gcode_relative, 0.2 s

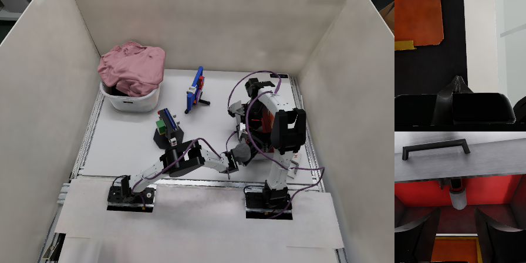R 369 -261 78, -5 3 -100, 100 -2 -5, 56. L 232 -310 223, 71 -66 25, -7 29 96, 0. Camera -200 26 988, 49 0 -87, 4 -100 2

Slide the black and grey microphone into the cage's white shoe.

T1 G91 G1 X-2.1 Y-3.7 Z-9.2 A-0.1 B0.1 C0.7 S56.4
